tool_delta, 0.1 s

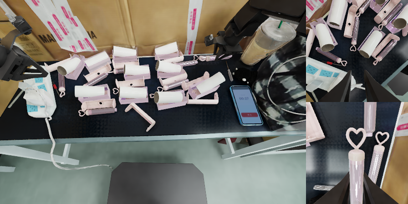R 275 424 456, -16 98 9, -16 -11 98, 20. L -327 302 269, 28 90 33, 76 0 -65, 22. Base. Camera 484, 0 88 48, 100 0 0

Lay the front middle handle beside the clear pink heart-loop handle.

R498505503498500499480 L500500500500500500499
